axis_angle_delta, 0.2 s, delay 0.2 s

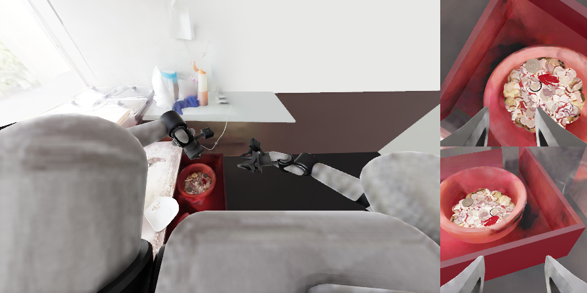R 435 -39 36, 22 87 -44, 97 -25 -1, 45. L 466 164 52, 29 -17 -94, -80 -58 -14, 35. Base. Camera 64 58 513, 70 0 -71, 0 -100 0

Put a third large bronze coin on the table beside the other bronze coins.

right gripper: 4.6
left position: -0.4 -1.9 -5.1; rotation: -0.50 -0.01 0.86 14.9; gripper: 3.4
base: 0.0 0.0 0.0
